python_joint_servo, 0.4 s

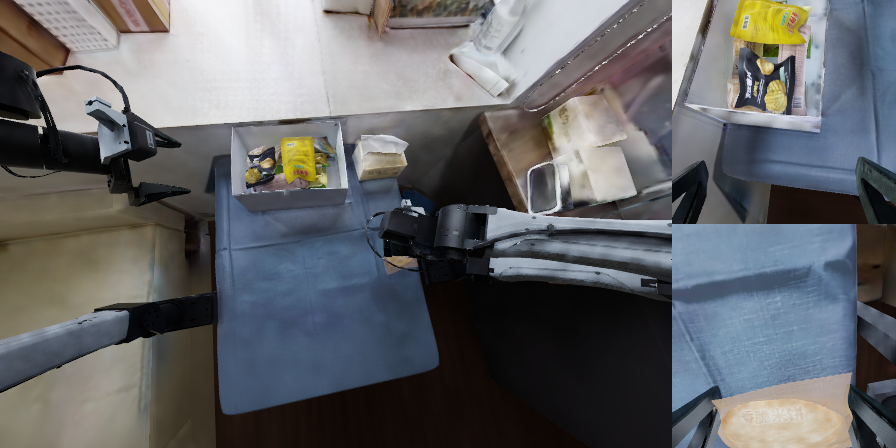R joints 65 79 42 -55 0 77, 79 -224 48, -2 -2 -100, -20 -98 3, 81. L joints -8 86 75 -62 38 72, 298 254 211, 15 -64 -75, -99 -11 -11, 97. Camera 67 -6 569, 20 -9 -98, -16 -99 6
right.servo_j([1.142, 1.376, 0.726, -0.952, -0.008, 1.345])
right.gripper.move(0.081)
left.servo_j([-0.146, 1.502, 1.316, -1.078, 0.655, 1.252])
left.gripper.move(0.097)

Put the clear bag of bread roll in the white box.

right.servo_j([1.139, 1.312, 0.909, -1.169, -0.008, 1.342])
right.gripper.move(0.080)
left.gripper.move(0.098)
